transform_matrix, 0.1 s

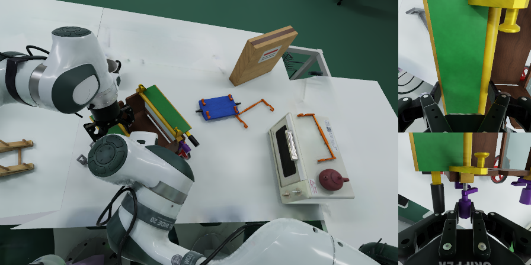R 305 19 217, 14 -22 -96, 62 -74 26, 21. L 428 154 223, -24 -13 -96, 62 -78 -5, 72. Camera 150 11 868, 43 -18 -89, -2 -98 19
right matrix: 0.768 0.624 0.145 0.305 0.640 -0.737 -0.219 0.019 -0.030 0.261 -0.965 0.217; gripper: 0.021
left matrix: 0.746 0.622 -0.238 0.428 0.611 -0.782 -0.128 0.154 -0.266 -0.050 -0.963 0.223; gripper: 0.072

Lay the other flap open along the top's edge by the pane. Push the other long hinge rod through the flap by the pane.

right matrix: 0.785 0.595 0.170 0.314 0.619 -0.755 -0.217 0.028 0.000 0.276 -0.961 0.219; gripper: 0.000
left matrix: 0.747 0.619 -0.244 0.422 0.608 -0.784 -0.128 0.151 -0.270 -0.053 -0.961 0.224; gripper: 0.032
